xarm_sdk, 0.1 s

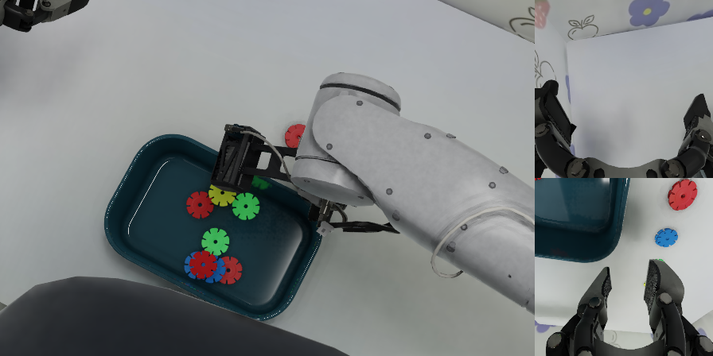R 369 -13 106, 0 1 -100, 100 10 0, 38. L 460 349 243, 79 -20 -58, -26 -96 -3, 121. Camera 193 -10 1037, 17 7 -98, 37 -93 0
right.set_servo_cartesian([369.1, -12.9, 105.6, -179.8, -0.9, 95.6])
right.set_gripper_position(265)
left.set_servo_cartesian([460.1, 349.5, 242.6, -177.5, -54.8, -17.4])
left.set_gripper_position(850)

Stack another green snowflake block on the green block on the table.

right.set_servo_cartesian([348.5, 10.3, 108.5, -180.1, -1.9, 113.1])
right.set_gripper_position(263)
